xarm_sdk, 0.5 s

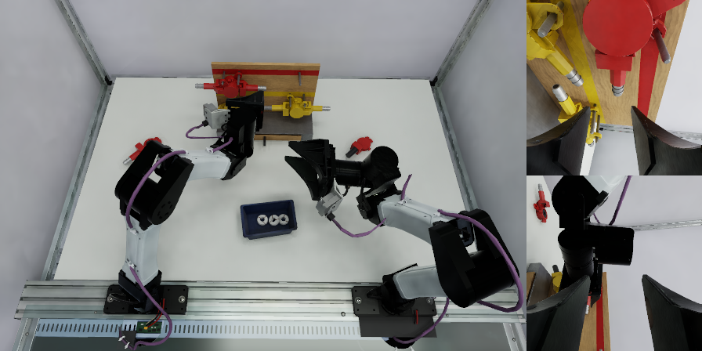R 270 -46 257, 5 100 8, 2 -8 100, 55. L 508 35 168, 99 -1 -14, 14 -8 99, 45. Camera -174 16 938, 50 0 -87, 1 -100 0
right.set_servo_cartesian([269.8, -45.9, 257.1, 85.3, -1.5, 177.2])
right.set_gripper_position(511)
left.set_servo_cartesian([507.6, 35.1, 168.0, 98.1, -4.4, 89.0])
left.set_gripper_position(421)

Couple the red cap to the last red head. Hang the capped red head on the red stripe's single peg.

right.set_servo_cartesian([269.8, -45.9, 256.9, 85.3, -1.6, 177.2])
left.set_servo_cartesian([486.0, 39.4, 178.4, 96.9, -4.1, 89.6])
